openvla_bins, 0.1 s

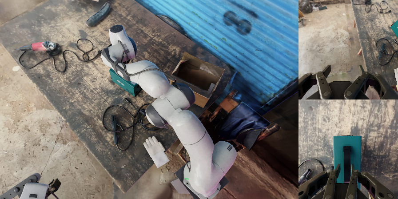R -171 -202 1249, -1 42 91, 62 -71 34, 36. L -416 354 742, -29 6 96, 80 -54 27, 85. Camera 1222, 0 -44 -90

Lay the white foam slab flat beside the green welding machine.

137 124 118 127 130 133 141 128 128 128 128 128 128 246
